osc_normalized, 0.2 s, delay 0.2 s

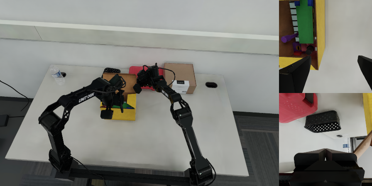R 570 35 209, 39 78 -49, -89 45 0, 0. L 314 154 271, 10 1 -99, -99 -5 -10, 67. Camera -138 -41 1136, 55 3 -84, 9 -100 2

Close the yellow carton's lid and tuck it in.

[-0.099, -0.008, 0.104, 0.000, 0.000, 0.000, 1.00, 0.000, 0.000, 0.000, 0.000, 0.000, 0.000, -0.68]
